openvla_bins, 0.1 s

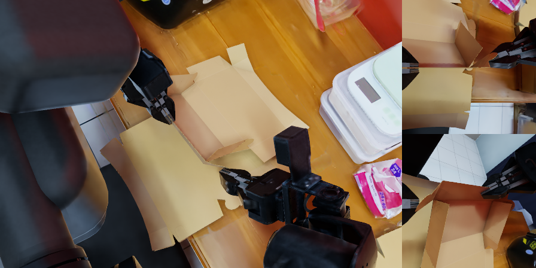R 47 79 822, -68 -22 70, 72 -38 58, 0. L -64 -36 846, 40 64 66, -79 61 -11, 2. Camera 966, 0 -34 -94

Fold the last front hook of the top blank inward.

128 124 129 128 128 128 0 128 128 128 128 128 128 0
